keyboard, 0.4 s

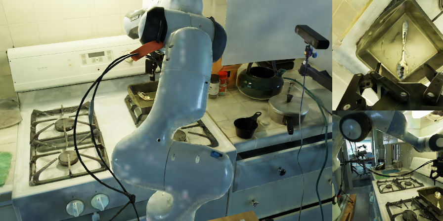R -34 635 1267, 3 100 2, -46 3 -89, 89. Camera 769, 0 54 84, 100 0 0

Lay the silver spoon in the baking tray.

> r1 z3
